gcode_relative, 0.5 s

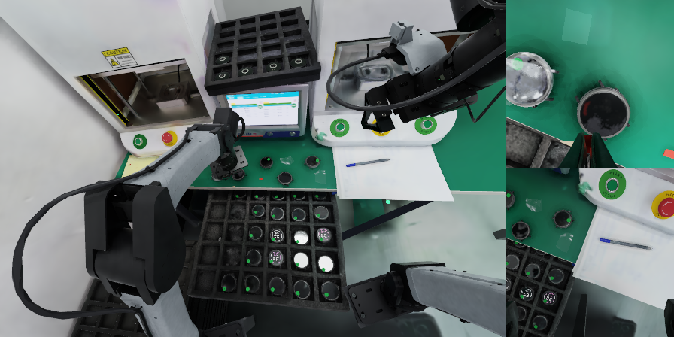R 273 -273 309, 42 2 -91, 2 -100 -1, 98. L 427 61 60, 28 4 -96, 10 -100 -1, 6. Camera 59 -1 607, 54 -1 -84, -25 -96 -15

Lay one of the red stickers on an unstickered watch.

T2 G91 G1 X5.2 Y-8.8 Z-22.0 A0.0 B-0.1 C0.1 S1.0
